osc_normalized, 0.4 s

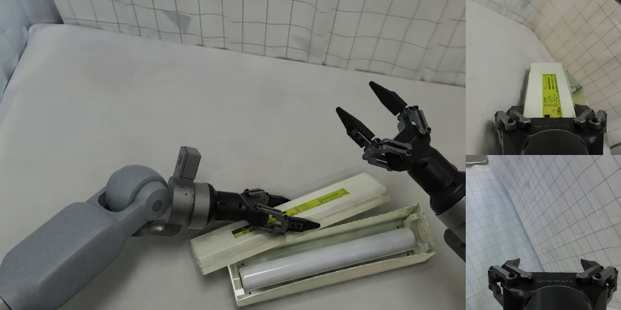R 478 -129 301, 59 79 16, 75 -45 -49, 102. L 384 -109 41, 18 -93 -31, -58 -35 74, 89. Camera 67 -35 990, 39 7 -92, 18 -98 0

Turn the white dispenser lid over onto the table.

[0.000, 0.000, 0.000, 0.000, 0.000, 0.000, -1.00, 0.132, -0.018, 0.124, -0.116, -0.005, 0.042, 0.05]
